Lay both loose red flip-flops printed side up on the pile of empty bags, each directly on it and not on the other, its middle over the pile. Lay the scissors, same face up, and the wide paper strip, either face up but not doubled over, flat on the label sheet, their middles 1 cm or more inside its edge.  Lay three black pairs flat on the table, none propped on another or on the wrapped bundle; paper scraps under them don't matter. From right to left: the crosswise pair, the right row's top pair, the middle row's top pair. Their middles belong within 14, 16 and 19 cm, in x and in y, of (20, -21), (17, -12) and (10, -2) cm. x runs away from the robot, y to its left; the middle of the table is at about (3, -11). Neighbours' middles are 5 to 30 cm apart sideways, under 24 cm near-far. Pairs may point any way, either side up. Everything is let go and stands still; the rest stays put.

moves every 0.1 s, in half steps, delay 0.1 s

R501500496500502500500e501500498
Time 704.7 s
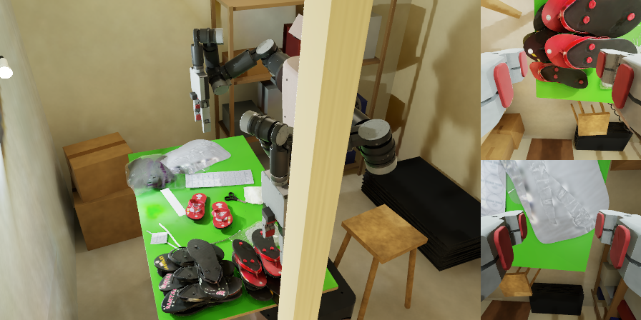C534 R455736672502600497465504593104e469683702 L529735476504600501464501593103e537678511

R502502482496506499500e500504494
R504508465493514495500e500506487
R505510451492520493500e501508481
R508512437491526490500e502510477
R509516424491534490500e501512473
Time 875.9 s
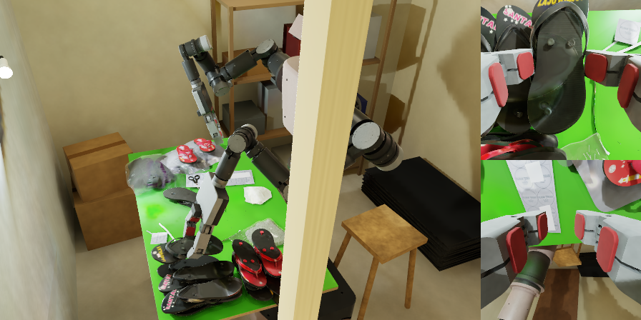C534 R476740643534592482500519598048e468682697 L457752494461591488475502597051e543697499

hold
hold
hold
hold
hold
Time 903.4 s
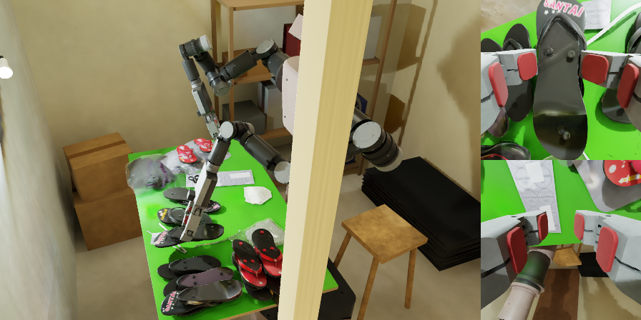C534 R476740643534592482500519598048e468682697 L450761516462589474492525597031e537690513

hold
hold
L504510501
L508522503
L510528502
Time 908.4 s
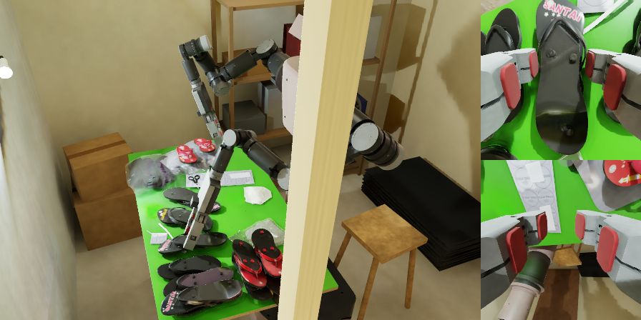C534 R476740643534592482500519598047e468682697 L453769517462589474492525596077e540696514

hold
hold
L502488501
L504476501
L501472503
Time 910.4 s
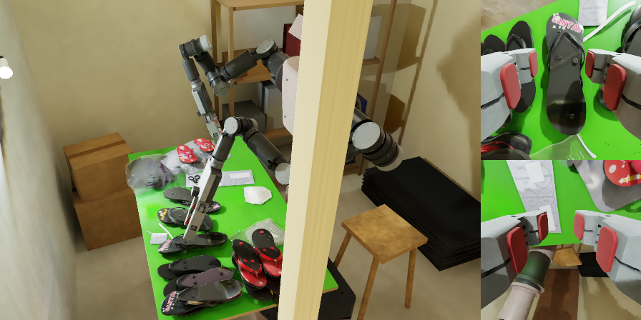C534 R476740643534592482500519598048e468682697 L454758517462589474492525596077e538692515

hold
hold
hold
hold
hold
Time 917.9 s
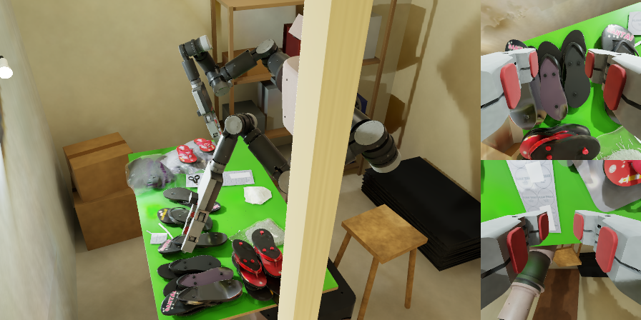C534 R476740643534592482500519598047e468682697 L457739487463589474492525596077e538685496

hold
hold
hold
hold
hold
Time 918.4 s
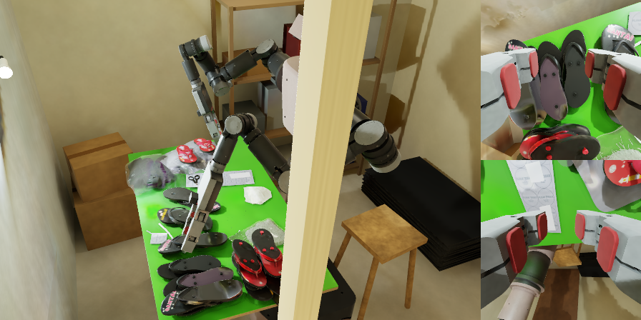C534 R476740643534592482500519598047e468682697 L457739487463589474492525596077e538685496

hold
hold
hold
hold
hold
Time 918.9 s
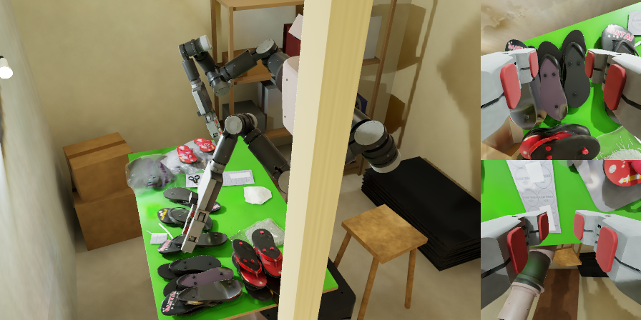C534 R476740643534592482500519598044e468682697 L457739487463589474492525596077e538685496

hold
hold
hold
hold
hold
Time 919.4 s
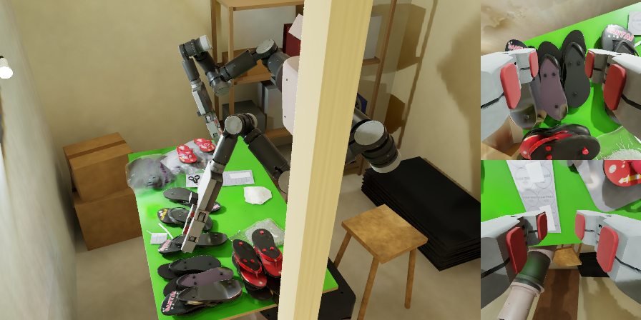C534 R476740643534592482500519598047e468682697 L457739487463589474492525596077e538685496

hold
hold
hold
hold
hold
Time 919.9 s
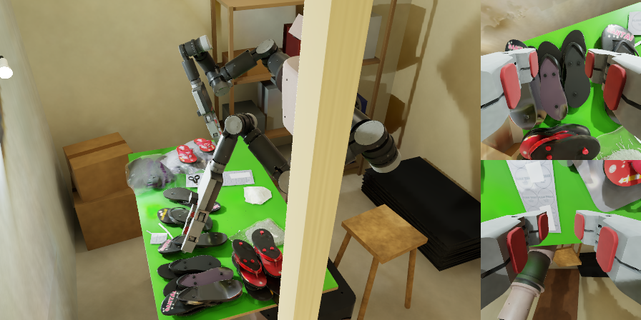C534 R476740643534592482500519598043e468682697 L457739487463589474492525596077e538685496

hold
hold
hold
hold
hold
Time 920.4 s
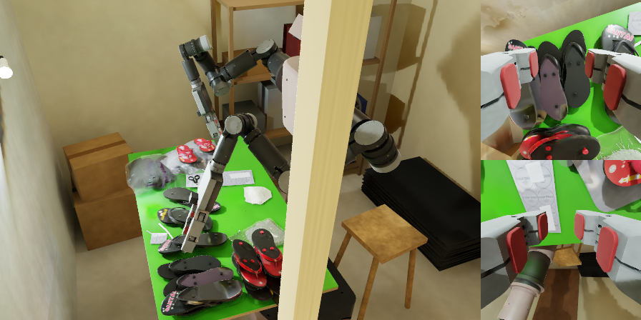C534 R476740643534592482500519598048e468682697 L457739487463589474492525596077e538685496

hold
hold
hold
hold
hold
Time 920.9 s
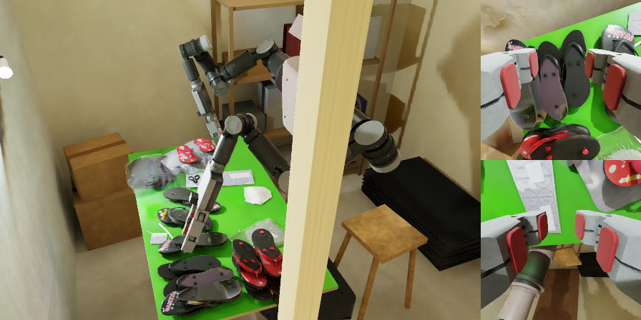C534 R476740643534592482500519598043e468682697 L457739487463589474492525596077e538685496

hold
hold
hold
hold
hold
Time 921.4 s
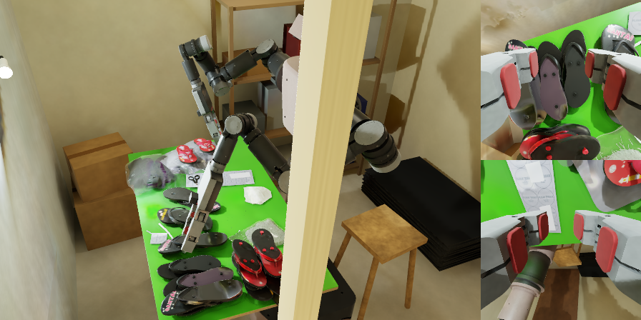C534 R476740643534592482500519598048e468682697 L457739487463589474492525596077e538685496

hold
hold
hold
hold
hold
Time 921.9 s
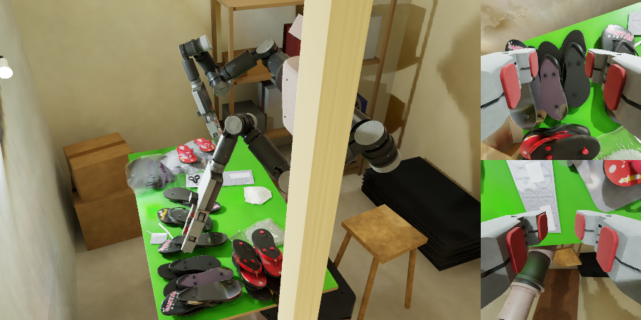C534 R476740643534592482500519598043e468682697 L457739487463589474492525596077e538685496

hold
hold
hold
hold
hold
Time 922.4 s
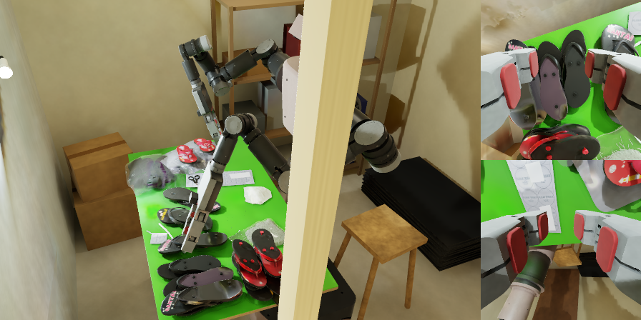C534 R476740643534592482500519598048e468682697 L457739487463589474492525596077e538685496

hold
hold
R500500500500500500505
hold
hold
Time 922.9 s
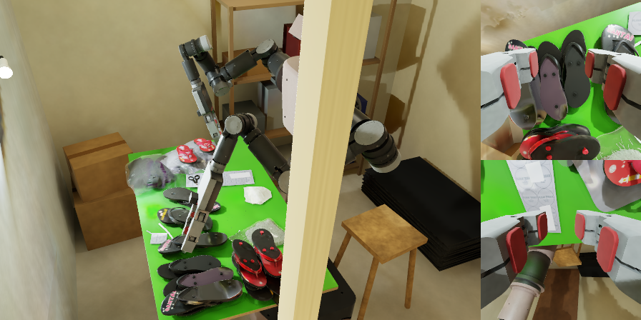C534 R476740643534592482500519598043e468682697 L457739487463589474492525596077e538685496

hold
hold
hold
hold
hold
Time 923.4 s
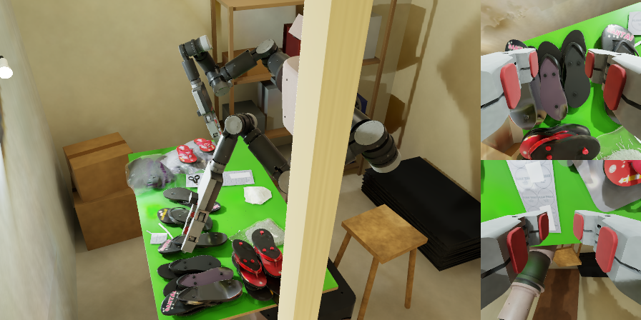C534 R476740643534592482500519598043e468682697 L457739487463589474492525596077e538685496

done
